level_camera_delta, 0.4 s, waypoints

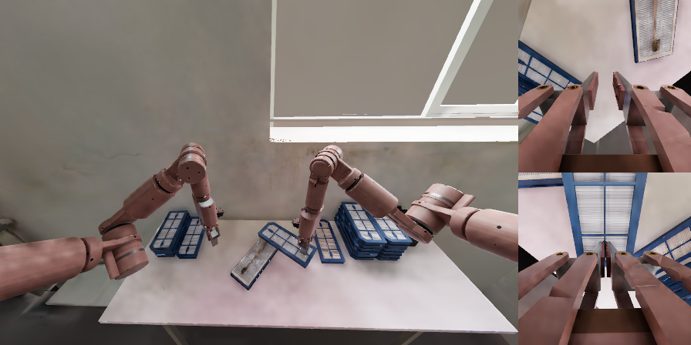R 147 551 375, -1 100 -1, 63 1 78, 2. L -171 520 397, -1 100 0, 62 1 -78, 21. Base. Camera 645, -1 53 85, 100 2 0

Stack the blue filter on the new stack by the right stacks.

R566505511500568500498 L425507521500437499501 B500500500
